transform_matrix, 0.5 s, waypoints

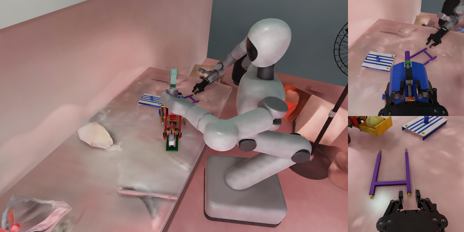R 340 -436 31, 70 50 -50, 58 -81 0, 26. L 469 -80 255, 6 -86 -51, -100 -7 0, 24. Camera 349 975 1016, 8 -74 -66, -99 -11 0
right matrix: 0.406 0.583 0.704 0.340 0.292 -0.812 0.505 -0.436 0.866 0.001 -0.500 0.031; gripper: 0.026
left matrix: 0.038 -0.997 0.062 0.469 -0.505 -0.073 -0.860 -0.080 0.862 0.001 -0.506 0.255; gripper: 0.024

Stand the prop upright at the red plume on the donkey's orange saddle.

right matrix: 0.405 0.584 0.704 0.363 0.295 -0.812 0.504 -0.421 0.866 0.003 -0.501 0.014; gripper: 0.025
left matrix: 0.038 -0.997 0.062 0.469 -0.504 -0.072 -0.861 -0.080 0.863 0.002 -0.506 0.255
